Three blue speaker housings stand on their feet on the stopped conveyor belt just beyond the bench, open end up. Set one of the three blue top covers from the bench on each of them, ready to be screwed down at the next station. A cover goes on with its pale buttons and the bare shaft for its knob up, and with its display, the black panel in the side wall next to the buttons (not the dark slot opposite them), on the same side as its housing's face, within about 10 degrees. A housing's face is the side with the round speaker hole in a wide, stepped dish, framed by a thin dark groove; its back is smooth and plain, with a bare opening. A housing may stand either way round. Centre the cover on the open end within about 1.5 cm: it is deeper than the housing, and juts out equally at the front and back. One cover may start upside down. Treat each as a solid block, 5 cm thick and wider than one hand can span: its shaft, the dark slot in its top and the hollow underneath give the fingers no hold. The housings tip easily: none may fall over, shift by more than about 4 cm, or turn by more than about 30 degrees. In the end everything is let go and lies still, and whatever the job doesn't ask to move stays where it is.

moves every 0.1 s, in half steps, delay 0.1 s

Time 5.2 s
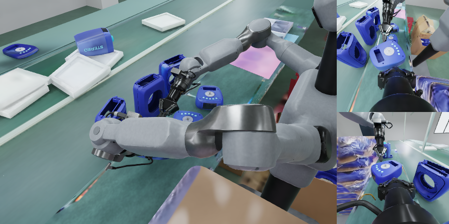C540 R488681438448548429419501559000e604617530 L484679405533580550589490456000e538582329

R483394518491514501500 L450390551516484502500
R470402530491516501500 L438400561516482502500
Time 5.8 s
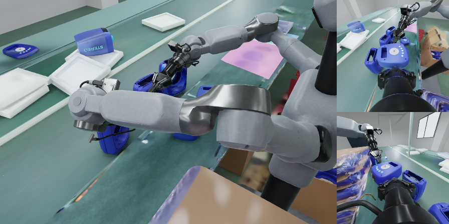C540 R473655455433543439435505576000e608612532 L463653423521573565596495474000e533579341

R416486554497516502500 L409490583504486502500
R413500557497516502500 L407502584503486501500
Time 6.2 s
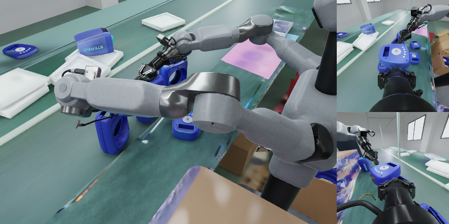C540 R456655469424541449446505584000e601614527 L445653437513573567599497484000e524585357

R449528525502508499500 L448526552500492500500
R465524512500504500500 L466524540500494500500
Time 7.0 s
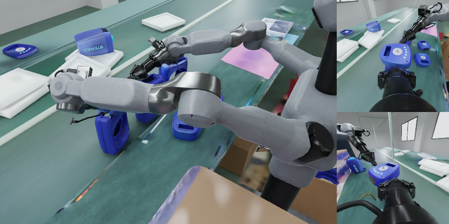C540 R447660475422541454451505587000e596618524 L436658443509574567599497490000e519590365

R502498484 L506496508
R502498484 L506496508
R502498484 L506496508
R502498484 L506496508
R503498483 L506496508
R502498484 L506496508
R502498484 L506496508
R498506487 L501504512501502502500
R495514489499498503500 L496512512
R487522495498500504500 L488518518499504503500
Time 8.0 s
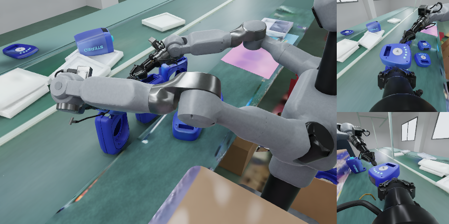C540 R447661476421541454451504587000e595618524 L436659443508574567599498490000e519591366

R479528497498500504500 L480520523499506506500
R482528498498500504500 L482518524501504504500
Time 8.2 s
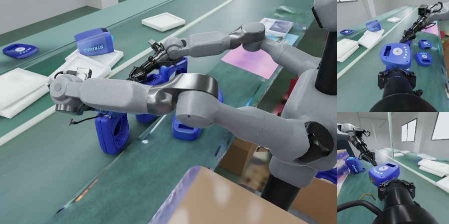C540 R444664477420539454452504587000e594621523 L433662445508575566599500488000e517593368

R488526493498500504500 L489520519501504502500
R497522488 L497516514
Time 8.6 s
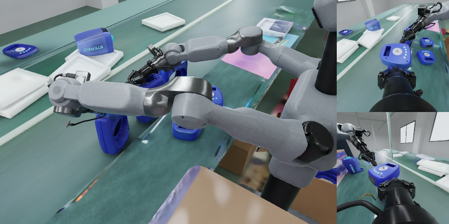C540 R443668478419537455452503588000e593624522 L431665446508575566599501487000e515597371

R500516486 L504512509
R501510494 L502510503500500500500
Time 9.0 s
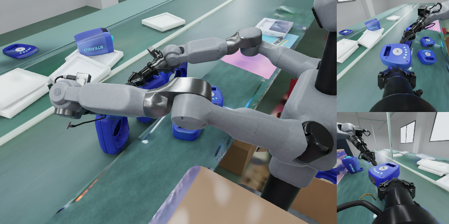C540 R443670478419537454452504588000e593625522 L431667446508575566599501487000e515597371

R506502520e508512509 L493502476
R505502521e508512509 L491502480
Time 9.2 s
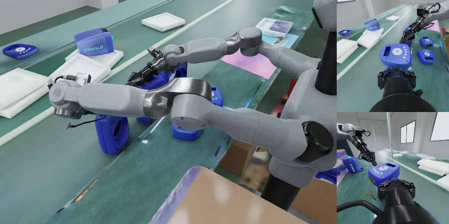C540 R444670478420537453451504587000e593625522 L432667445509575566599501486000e515598371

R501502519 L493504486
R500502514 L496504491
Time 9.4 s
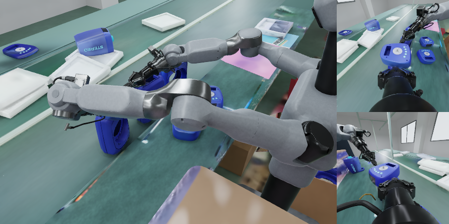C540 R444670478420537453451504587000e593626523 L431667445508575566599501486000e515598370

R500504514 L496504491
R500504514 L494502492
R500504514 L494502492
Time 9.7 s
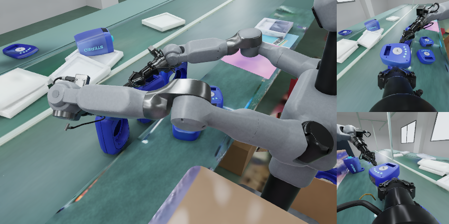C540 R444670479420537453451504587000e593626523 L431667444509575566599501486000e515598370

R501502512 L496502493
R500502507 L497504495
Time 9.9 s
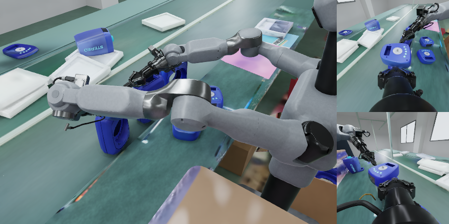C540 R444670480420537454452504587000e594626523 L431667444508575566599501486000e515598370

R499502503 L498502497
hold
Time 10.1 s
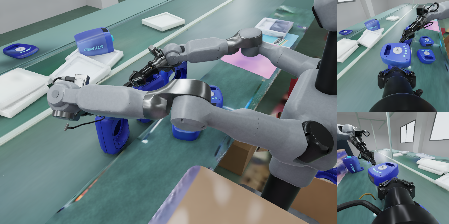C540 R444670480419537454452504588000e594626523 L431667444508575566599501487000e515598370

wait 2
R523500509501502497500 L515506483501502502500
R546500515503506493500 L530510465504506502500
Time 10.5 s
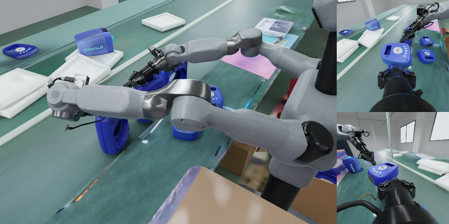C540 R445671481420538455453505588000e596626525 L431668443508575566599502486000e516597368

R586506517505510489500 L564522459509512499500
R617516505505512487500 L587534465512518499500
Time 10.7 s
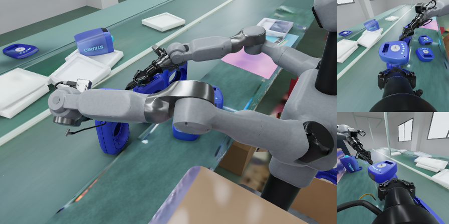C540 R452671485418542460458504591000e603624530 L435669438509573568598504483000e518594361

R639534498506512484500 L609550489512522499500
R645542486505512482500 L612554511513522501500
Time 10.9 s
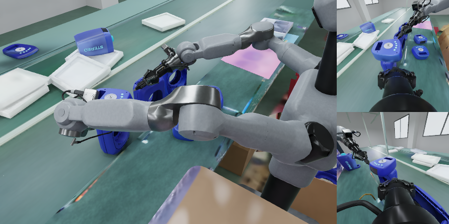C540 R465675488419548466464504593000e614622536 L445674435513571570597505476000e520592354

R646548481505512482500 L615558538512524499500
R644552480505510482500 L612558547511522498500
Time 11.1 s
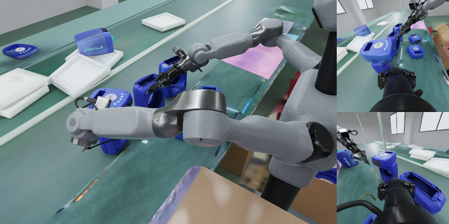C540 R480680488420553473470505595000e625621541 L455680439518568571595507469000e521592351

R641554477503510483500 L608558567509522499500
R641556480503510483500 L606558578509522499500
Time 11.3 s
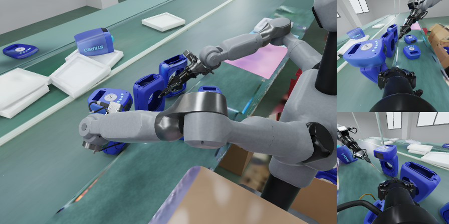C540 R494686488422558477476505597000e635621544 L465686445523565572592509463000e521592351

R641560477503510483500e586490509 L602558593509522499500
R637560477503510486500e584490506 L597558601507520500500
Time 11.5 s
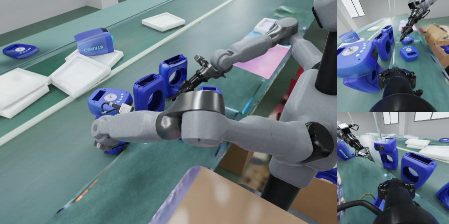C540 R508692487425564482481505598000e644621545 L474691454528563573589511456000e519593355

R636560476502508489500 L594556610504520499500
R634560477501508487500 L591552617504520499500
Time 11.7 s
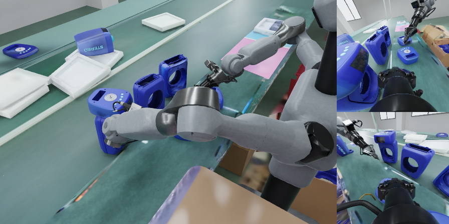C540 R521698486427567486485504599000e653621545 L483697465532562572586512451000e517595362

R622556477500506490500 L579546613503516501500
R612552477499504491500 L570544607502514499500
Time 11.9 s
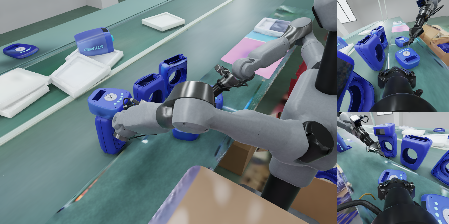C540 R534704485429569489488504599000e662623545 L491702477536561570583513446000e515598371

R587540482498502494500 L550530584502510499500
R560526486 L534522564501506502500
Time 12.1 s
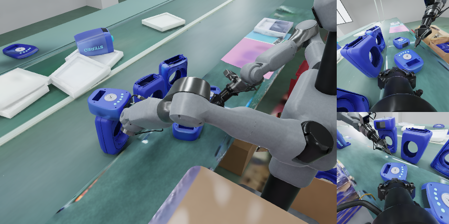C540 R543709484431571489489504599000e669625544 L497706486539561569581513443000e514600378

R529512493 L512508533
R510506493e500492500 L506502513e496512501
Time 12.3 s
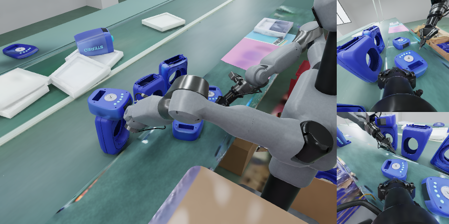C540 R547710483431571489489504599000e672625543 L498707490539561569580514442000e514601381

Re493490500 Le496510491
L501496502
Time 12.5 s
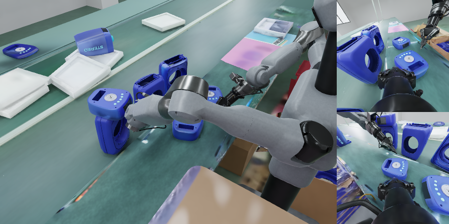C540 R547710483431571489489504599000e672625543 L498707489539561569580514442000e514602381

L502496503
hold
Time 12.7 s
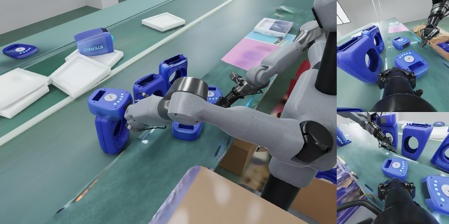C540 R547710483431571489489505599000e672624543 L498707490539561569580514442000e514602380

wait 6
R503512501500502500500 L501514497
R503526501 L499528496
R506546501501502497500 L500546493500502500500
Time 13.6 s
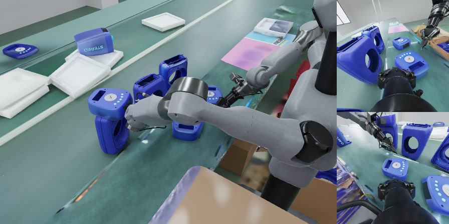C540 R547711483430571489489505599000e671625544 L498707490539561569580514442000e514603380

R503554505502504496500 L500556493
R496550508502506496500 L507554493499502503500
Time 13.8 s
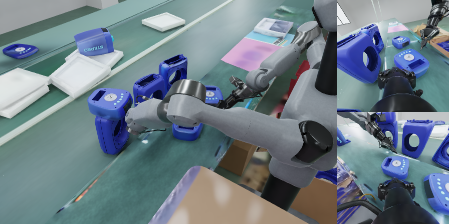C540 R547717483431571490490504599000e668626544 L498713489540560569580514441000e513606382

R487542509502506496500 L517544493501504504500e493526493
R478520510 L527520496e494514485
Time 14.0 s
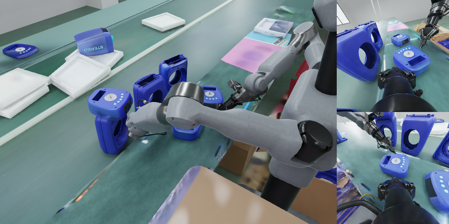C540 R545721484431572492492504600000e664627545 L499718489539562568578516440000e512608382

R476504511 L530502499
R476490511 L527494501
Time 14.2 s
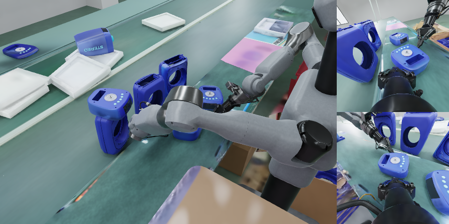C540 R544722484432573492493504600000e662627545 L502718489540561568579516440000e512609381

R482488510501500502500 L523494499502502499500
R484484508502502506500 L525496498501504497500
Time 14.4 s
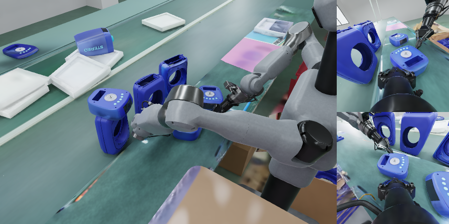C540 R543722484433573492493504600000e661626545 L503717489539561569579517441000e512608380

R482480510502502506500 L529500497499506496500
R484460508503500508500 L529480497499506496500e499498484
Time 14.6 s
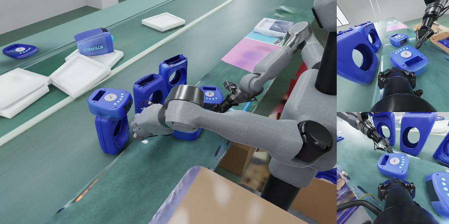C540 R543722484432573492493504600000e661626545 L503717489539561569579517441000e512607379

R485442510502498511500 L529462497498508497500e503486476
R483410511503498515500 L528426498501506497500
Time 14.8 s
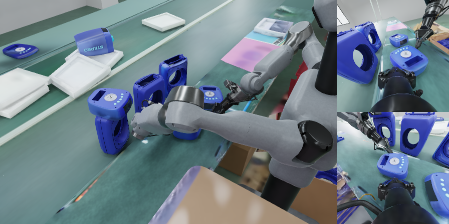C540 R542718485431572492492504600000e663625545 L503713488539561569579516441000e512606377

R486390515506496515500 L528404495
R482372517505494518500 L527386489501500494500
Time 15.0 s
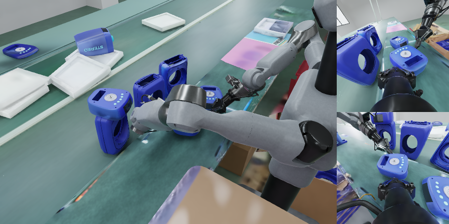C540 R542708485429570491490502600000e669624544 L503704488539561569579516441000e514601373

R481366522505494518500 L527380489500496493500
R475364531505494518500 L524378486500490493500
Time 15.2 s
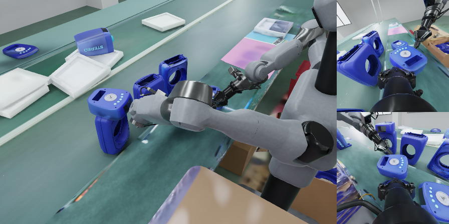C540 R542697487426567490488501599000e675622542 L502692486537561570582515444000e517595367

R470366537506494520500 L522378485500486493500
R456372549503494519500 L517382486502482492500
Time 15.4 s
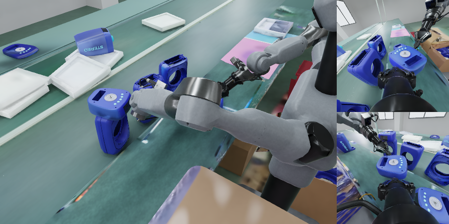C540 R540688489424564489485499599000e678621541 L502683485534560572585514449000e519590362

R447378553503496519500 L514388488502480492500e546444447
R429388563504498517500 L506402498502478492500e542452459
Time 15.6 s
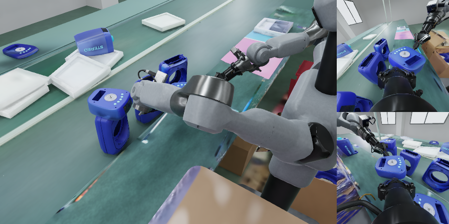C540 R535674495420559488483498598000e680620541 L499668483527559576591511460000e525584355

R418400558503496515500e460454505 L499414506501476494500
R405416560502498513500e441446506 L491432518501476494500
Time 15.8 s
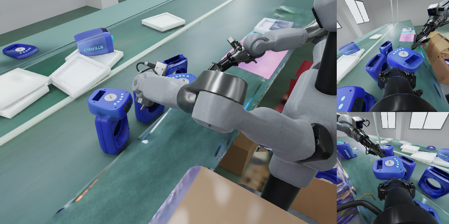C540 R530667499419557487482496598000e678618541 L496662483520559578594511468000e528581352

R402430562501500512500 L486442529503478493500
R398452560498500508500 L475458541502482496500
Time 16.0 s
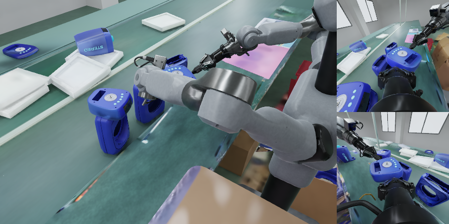C540 R518659508416554488483494598000e670612542 L491655483511559580598508481000e530578351

R396464556498500508500 L463462552502482499500
R393482553 L448478562503482501500
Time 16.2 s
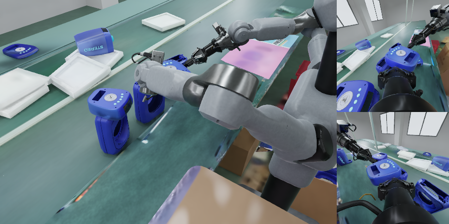C540 R507655515415551489484494598000e662609543 L485652487504559581599508489000e530577354

R393494553499502503500e405466495 L439492568503484501500
R403510546499504503500e410472491 L438512566500488500500
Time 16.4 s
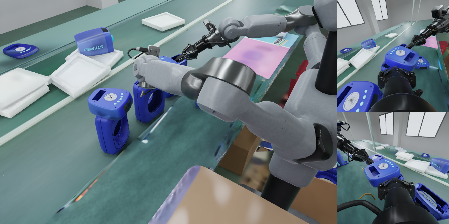C540 R497655522414551490485494599000e653606542 L478652492498559581600508497000e529577359

R415522538501504502500 L438522566498490501500
R440528522 L458526552498494501500
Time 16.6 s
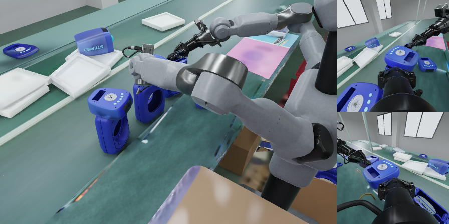C540 R488657528414550493488493599000e645605542 L470655497494560580600509501000e526578366

R458528509499500498500 L475522541499498503500
R478514496 L496508527
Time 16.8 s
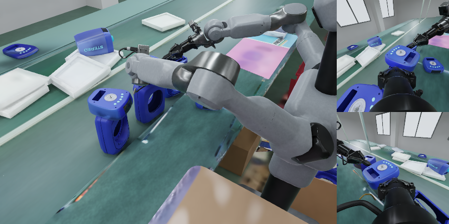C540 R484660531414551494489493599000e640605541 L466658500491561579599510503000e525580370

R490502485 L508498519
R497496481 L513492515
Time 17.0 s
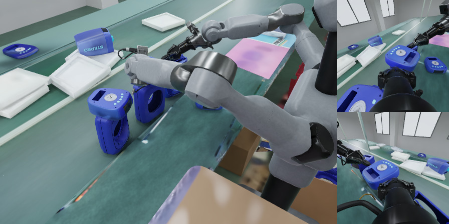C540 R483661531414551495489492599000e639605541 L466658500491561579599510503000e524581372

R497496481 L512490514
R497496481 L512490514
R497496481 L515492514
R497498481 L515492514
R497498481 L515492514
R497496481 L515492514
R497496481 L515492514
R497496481 L515492514
R497496481 L515492514
R497498481 L515492514
R493508483497498499500 L510504518502504496500
R488518486497498495500 L505514518500504493500
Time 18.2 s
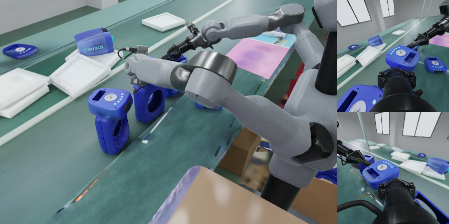C540 R483661532414551495490493599000e638605541 L465658501491561579599510503000e524581373

R485526488494498492500 L500524522498506489500
R482528491493500490500 L495526525498506489500
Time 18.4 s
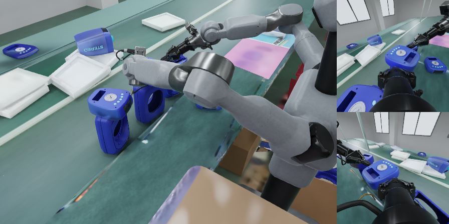C540 R482664532416554495490494599000e636605541 L464662501494562578600507502000e523583375

R487526487497498495500 L501524523500504493500
R492522484 L507518517
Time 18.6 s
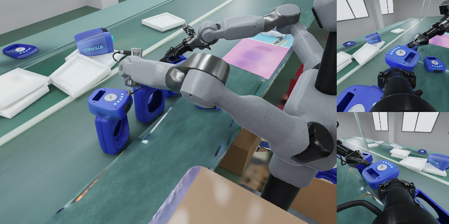C540 R481667533417556495491495599000e634606540 L462665502496564577600504502000e522585377

R496520483e489492495 L515512514
R498518482e491488494 L515510514
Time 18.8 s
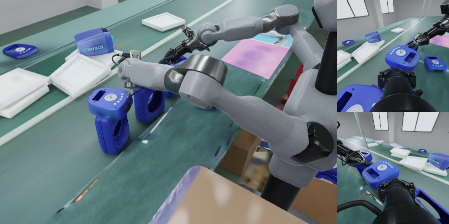C540 R481670533417556495491496599000e633605540 L462667502496563577600504502000e521586378

R499508491499498498500 L507508507
R502504499499500498500 L502506499500502500500
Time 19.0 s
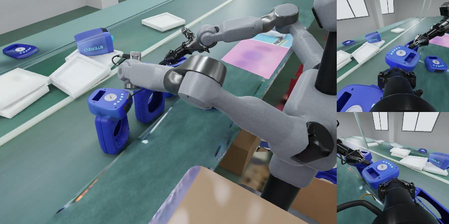C540 R481670533417556495491495599000e633605540 L462667502496563577600504502000e521586378

R508502509 L497502488
R514502517 L491502480
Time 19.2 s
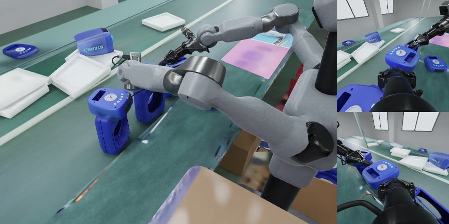C540 R481670533417556494490496599000e633604540 L463668502497563578600504501000e521587378

R510502518 L490502482
R503500512 L493502490
